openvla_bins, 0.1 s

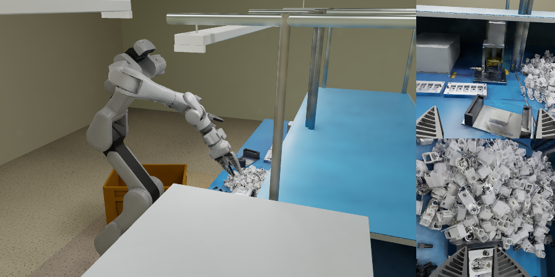R 128 156 1694, 55 79 28, 79 -37 -49, 29. L 57 -85 2127, 87 45 -18, -34 30 -89, 119. Camera 848, 0 -94 -34

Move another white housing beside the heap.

126 129 129 136 139 126 63 128 128 128 128 128 128 253
